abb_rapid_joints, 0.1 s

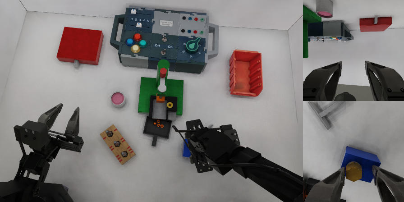R joints 36 14 45 -2 31 113, 227 -124 47, -1 0 -100, -96 -27 0, 41. L joints -9 -10 85 1 -56 0, 288 253 184, 94 -15 -31, 15 99 0, 45. Camera 154 16 774, 29 1 -96, 9 -100 1
T_ROB_R: MoveAbsJ [36.3,14.0,45.2,-1.7,30.9,112.9], vmax, fine, tool0;
T_ROB_R: g_MoveTo 40.9;
T_ROB_L: MoveAbsJ [-8.6,-10.4,84.6,0.5,-56.5,0.1], vmax, fine, tool0;
T_ROB_L: g_MoveTo 45.1;

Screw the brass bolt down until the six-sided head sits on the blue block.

T_ROB_R: MoveAbsJ [35.4,14.0,44.9,-1.1,31.1,81.0], vmax, fine, tool0;
T_ROB_R: g_MoveTo 41.9;
T_ROB_L: g_MoveTo 46.4;
